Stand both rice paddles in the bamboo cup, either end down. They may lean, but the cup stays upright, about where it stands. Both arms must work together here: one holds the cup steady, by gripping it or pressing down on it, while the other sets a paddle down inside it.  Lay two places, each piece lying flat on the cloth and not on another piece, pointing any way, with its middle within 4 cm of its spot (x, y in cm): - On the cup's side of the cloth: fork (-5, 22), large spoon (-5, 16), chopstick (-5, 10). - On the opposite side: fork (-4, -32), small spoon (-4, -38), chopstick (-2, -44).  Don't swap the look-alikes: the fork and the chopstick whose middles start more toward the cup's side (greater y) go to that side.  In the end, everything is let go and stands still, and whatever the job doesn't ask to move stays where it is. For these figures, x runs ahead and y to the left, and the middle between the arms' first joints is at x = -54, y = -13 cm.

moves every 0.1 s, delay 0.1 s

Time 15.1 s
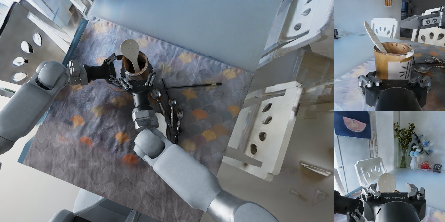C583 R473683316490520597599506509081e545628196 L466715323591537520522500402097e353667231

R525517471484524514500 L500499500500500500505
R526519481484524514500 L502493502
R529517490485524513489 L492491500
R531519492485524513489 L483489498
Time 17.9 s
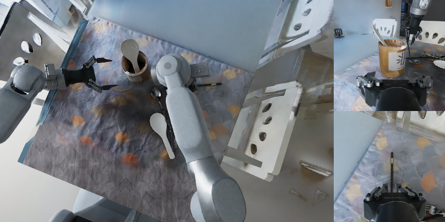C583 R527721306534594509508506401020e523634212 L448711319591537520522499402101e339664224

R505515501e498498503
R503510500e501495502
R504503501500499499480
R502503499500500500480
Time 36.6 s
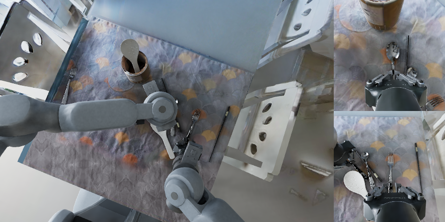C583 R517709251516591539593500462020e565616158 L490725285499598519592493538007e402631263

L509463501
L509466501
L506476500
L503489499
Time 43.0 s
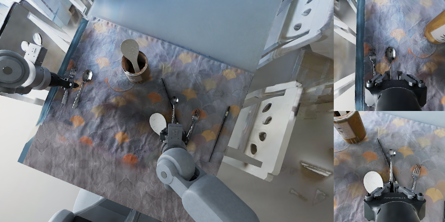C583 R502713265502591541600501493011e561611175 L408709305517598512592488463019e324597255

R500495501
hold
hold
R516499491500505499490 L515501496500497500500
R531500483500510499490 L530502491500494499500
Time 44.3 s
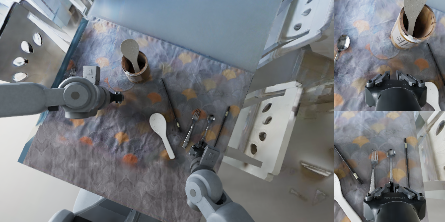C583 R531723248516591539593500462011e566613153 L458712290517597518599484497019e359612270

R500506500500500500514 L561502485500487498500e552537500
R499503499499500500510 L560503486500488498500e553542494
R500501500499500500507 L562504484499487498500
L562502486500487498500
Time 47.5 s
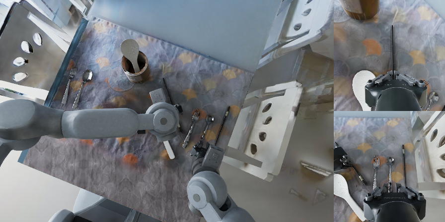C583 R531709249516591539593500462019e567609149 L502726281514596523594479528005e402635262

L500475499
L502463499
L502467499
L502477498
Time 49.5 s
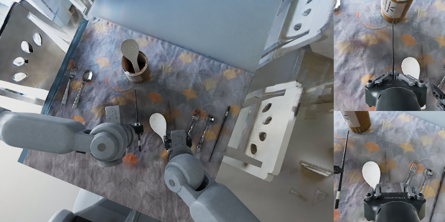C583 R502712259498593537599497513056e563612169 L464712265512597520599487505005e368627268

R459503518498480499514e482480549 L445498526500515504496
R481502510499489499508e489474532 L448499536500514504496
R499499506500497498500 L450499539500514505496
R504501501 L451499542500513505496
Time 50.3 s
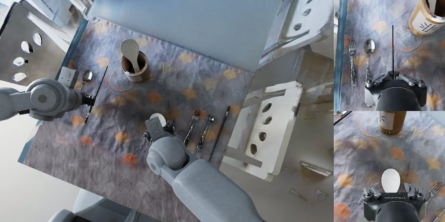C583 R488714265491594533593496536074e556600189 L422715294508598516592499462005e335613261

Re495482509 L490531506
Re493477512 L499522499
R503499501 L500513499
L500505501500500500516
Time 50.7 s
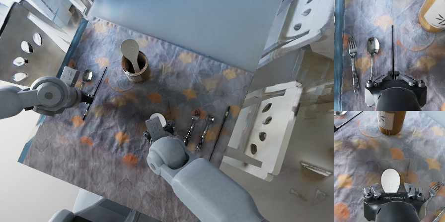C583 R488714265491594533593496536074e555595192 L420724295507598516593500463005e335614260

Re493483509 L500503500500500500516
Re491479511 L500501501500500500513e504491505
R503499501 Le505489505
L500488502
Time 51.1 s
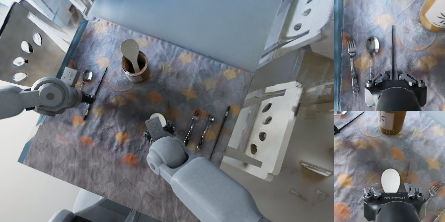C583 R488714265491594533593497536074e553590195 L420725295507599516593500463019e335613261

Re494487507 L500479501
Re492484509 L507467505504505496507
R502499501 L513461508507509493507
L520473512511514488519
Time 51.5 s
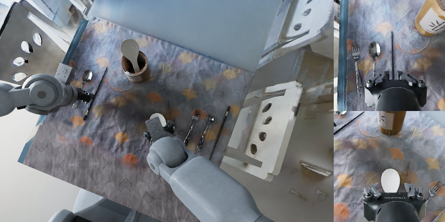C583 R488714265491594533593496536074e551586197 L421713298512597520591498458025e331609259

L526489516514519483515
Re494489506 L522501512513520483523e480497485
Re492487507 L522502514513519483516e486497489
L522503515514519484524
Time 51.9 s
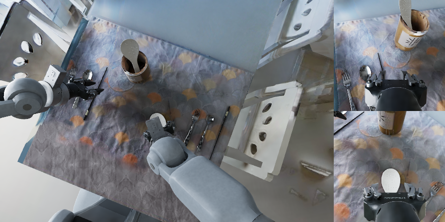C583 R488714265491594533593497535074e550585198 L432710305541586531575488434047e324607254

L519504518514518484516
L518506518514518484523
L516506521514517484516
Re494492505 L518506521514518484524
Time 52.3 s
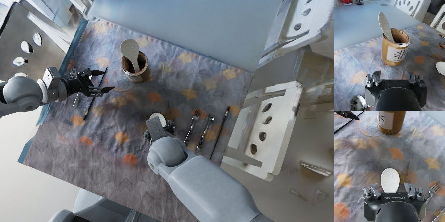C583 R488714265491594533593496536074e549583199 L443709311570564531549488414074e323610253

Re493490505 L517506523515518485517
L511507521512514488518
L507507519510510491510e521525507
L502504514506505496506e511516502
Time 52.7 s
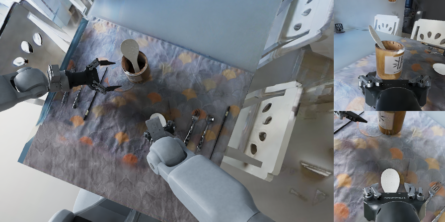C583 R488714265491594533593496536074e547581200 L453710318590539520522499402100e331618257

L498504508
L498501503
hold
hold
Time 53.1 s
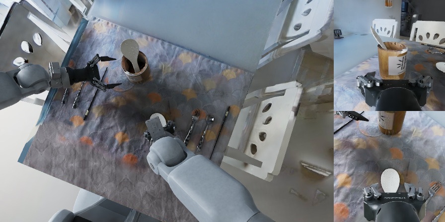C583 R488714265491594533593496536074e546582201 L452710320590538520522500402101e334622257

R497512504 L506504502
R495525508501501499500 L512507503
R495528507 L520509504
R497524505 L522511507
R500515505 L520507507
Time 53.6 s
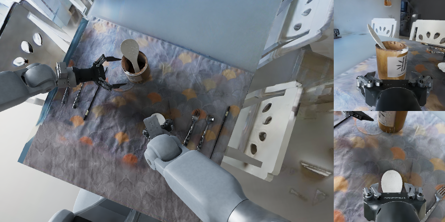C583 R487722268492594534594495535074e544587205 L458713320591538519521500402101e338624259

R500511502 L515503507
R500505501 L512501507
R500503500 L513499506
R500501500500500500460 L508499505500499500485
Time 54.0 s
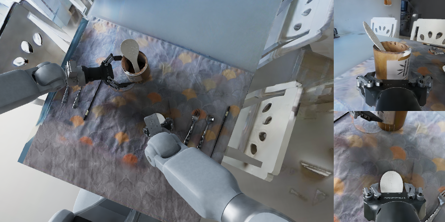C583 R487725269492594534594495535074e543589206 L465715322590538519521500402101e343626261

R500501499500499500460 L503499503500499500485
R501502498499500499460 L500500501500500500489
R502502498499500499460 L500500501500500500492
R502502498500500499460 L500500501500500500492
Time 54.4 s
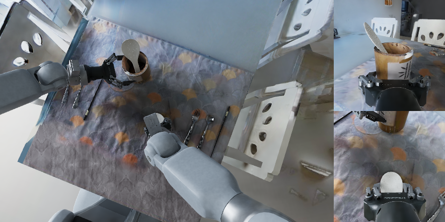C583 R486725269492594534594495535063e543589206 L466714323590538520522500402095e344627261

R502502498500500500460 L500500501500500500492
R501496498
R501490498
R501475499 L500501501
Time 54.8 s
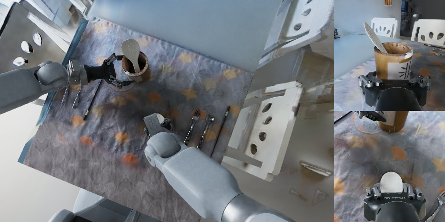C583 R486723269492594534594495535063e544587205 L466714323590538520521500402095e344627261

R500463500
R499466502
R499476501
R500489499
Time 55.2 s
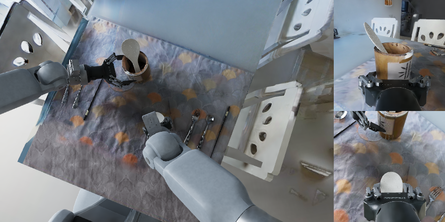C583 R486711268492594534594495535063e545581203 L466714323590538520522500402095e345627261

R500496501
hold
hold
R496489510504501501490
R492479520509501503490
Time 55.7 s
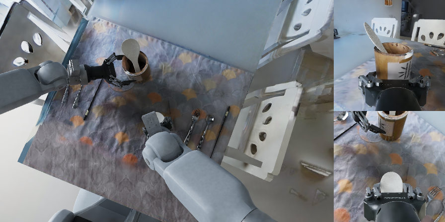C583 R486710269492593535594495535063e546579201 L466714323590538520522500402095e345627261

R487465533515501506490
R485458540518502507490
R484454543519503507490
R483455542519503507490e510512491
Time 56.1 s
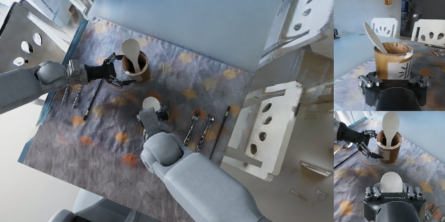C583 R481696284486583555595495531063e548579198 L466714323590538520522500402095e345627261

R484456541519502508490e509516493
R483458540518502509490
R484457541518503507490
R484456543519503507490
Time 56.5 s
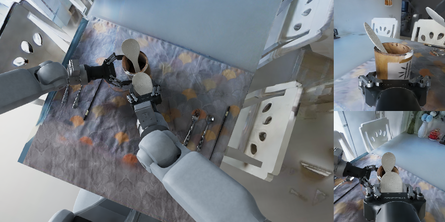C583 R475674304481559578597497526063e550584197 L466714323590538520522500402095e345627261

R482457542519502508490e497523508
R485458542519503507490e496527510
R485463544519503508490
R484467546519502508490
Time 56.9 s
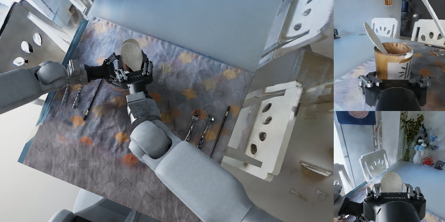C583 R467656322479531592597500523063e546592203 L466714323590538520522500402095e345627261

R489492543518502506490
R491511540517501504490
R497538519508501502490e484550510
R504547501e494546498
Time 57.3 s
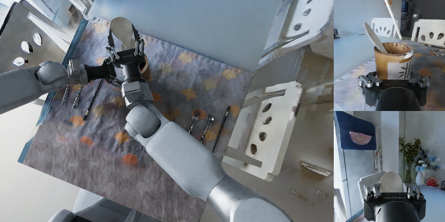C583 R463657336478508597598501522063e539606210 L466714323590538520522500402095e345627261

R505549493
R505547492
R503542492
R502539492e497535488
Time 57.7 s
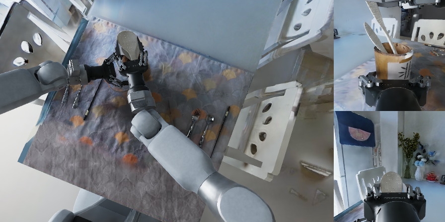C583 R464673334479508597598502521063e537618209 L466714323590538520522500402095e345627261

R501527494e500532487
R505521495
R504509498500500500519
R502503500500500500519
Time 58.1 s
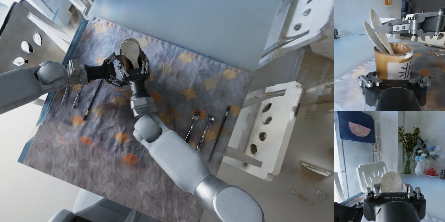C583 R465683331479509597598502521064e536628206 L466714323590538520522500402095e345627261

R501500500500500500517e502509494
R501500500500500500506e502510493
R505498487
R506495475
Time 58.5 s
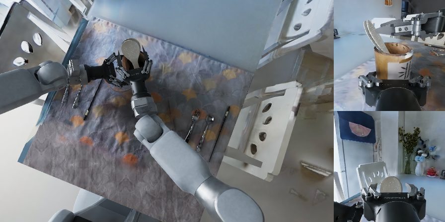C583 R465683331478509597598501522081e538630203 L466714323590538520522500402095e345627261

R508492462
R509489454e528499468
R508490458e525502467 L500500500500500500514
R506493465 L500500500500500500508
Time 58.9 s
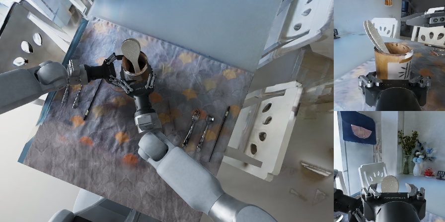C583 R469680316479509597598500521081e546628195 L466714323590538520522500402095e345627261

R502495481 L500500500500500500506
R500499493 L501497501
L492495499
L482493496
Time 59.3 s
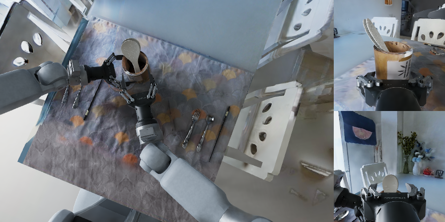C583 R470678310478509597598502522081e550628189 L466715322590538520522500402101e343626261

L469491493
L464489489
L468490490
L477492491
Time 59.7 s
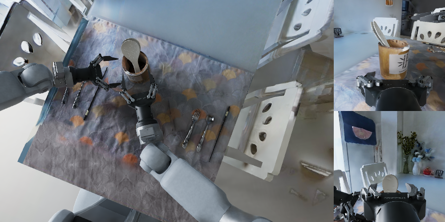C583 R470678309478509597598502522081e550628189 L452713321590539521522500403101e335623258

L491494493
Re500504497 L498497497
Re500504497 L503497498
L502498498
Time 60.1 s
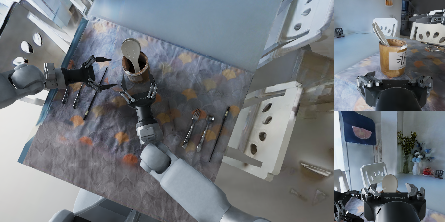C583 R470678309479509597598501521081e550628188 L448711319590538520522500402101e331621256

L502498498
L502498499
L502498499
L502498499
L501498499
L501498499
L501498499
L501498499
L501498499
L501498499
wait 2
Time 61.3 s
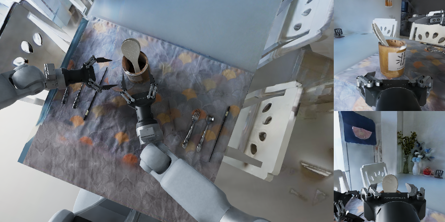C583 R470678309478509597598502522081e550629188 L448711319590538520522500402101e331621256

hold
hold
hold
hold
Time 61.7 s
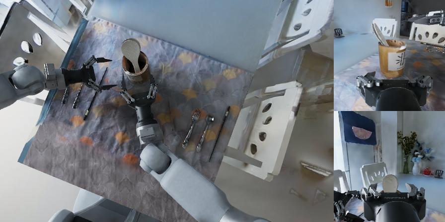C583 R470678309478509597598502522081e550629188 L448711319590538520522500402101e331621256

hold
hold
hold
hold
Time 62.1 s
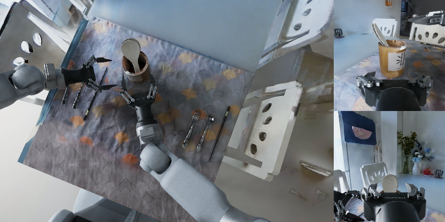C583 R470678309478509597598502522081e550629188 L448711319590538520522500402101e331621256

hold
hold
hold
hold
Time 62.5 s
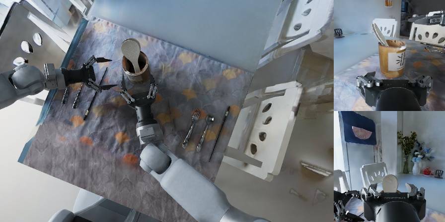C583 R470678309478509597598502522081e550629188 L448711319590538520522500402101e331621256

done
